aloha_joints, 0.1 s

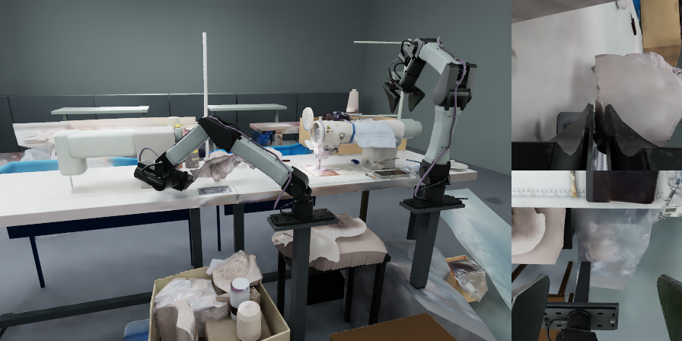R joints -11 86 112 -88 -5 -11, 274 -293 318, 48 0 -88, 3 -100 2, 86. L joints 58 149 110 -31 81 -3, 392 567 46, 87 -47 -15, -1 -33 94, 9. Camera -827 626 438, 92 -25 -29, -26 -97 0
[1.018, 2.598, 1.920, -0.543, 1.406, -0.050, 0.10, -0.187, 1.494, 1.948, -1.532, -0.087, -0.194, 0.99]

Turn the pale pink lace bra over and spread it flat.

[1.018, 2.598, 1.920, -0.542, 1.405, -0.050, 0.00, -0.146, 1.458, 1.903, -1.499, -0.088, -0.171, 1.00]
